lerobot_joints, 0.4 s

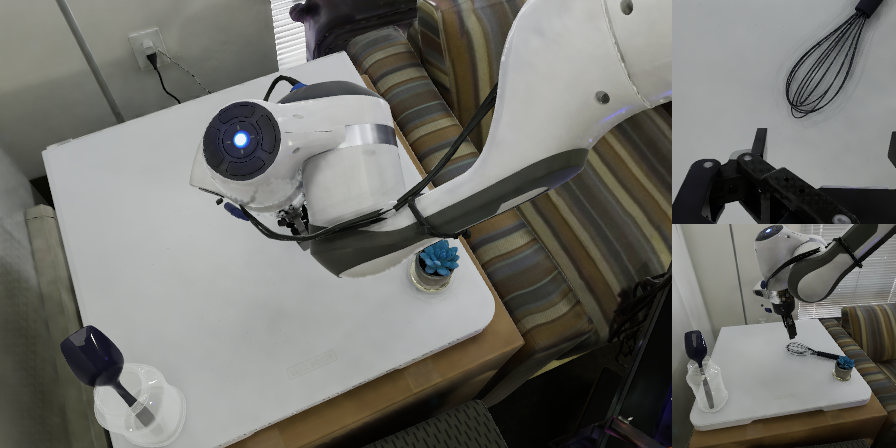R joints 0 47 18 -87 -45 129 -21, 714 113 149, 16 -34 -93, -86 42 -30, 88. Camera 428 435 875, 26 -40 -88, -84 -54 0
{"j1.pos": 0.3, "j2.pos": 46.8, "j3.pos": 17.8, "j4.pos": -87.3, "j5.pos": -45.3, "j6.pos": 128.9, "j7.pos": -21.0, "grip.pos": 100}

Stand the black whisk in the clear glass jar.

{"j1.pos": -7.9, "j2.pos": 52.0, "j3.pos": 20.3, "j4.pos": -83.7, "j5.pos": -33.5, "j6.pos": 131.6, "j7.pos": -18.3, "grip.pos": 100}
